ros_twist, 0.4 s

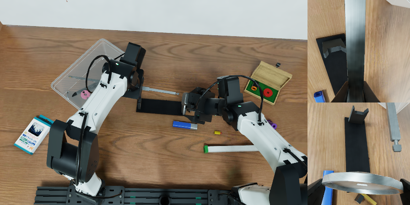R 318 -68 151, 32 67 -67, 94 -12 32, 76. L 378 124 164, 33 -10 -94, 93 -13 34, 14. Camera -23 57 933, 41 0 -91, 4 -100 2

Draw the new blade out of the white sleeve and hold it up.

right_twist: {linear: {x: 0.001, y: -0.001, z: -0.001}, angular: {x: -0.01, y: 0.00, z: 0.01}}
right_gripper: {position: 0.035}
left_twist: {linear: {x: 0.000, y: 0.000, z: 0.000}, angular: {x: 0.00, y: 0.00, z: 0.00}}
left_gripper: {position: 0.000}
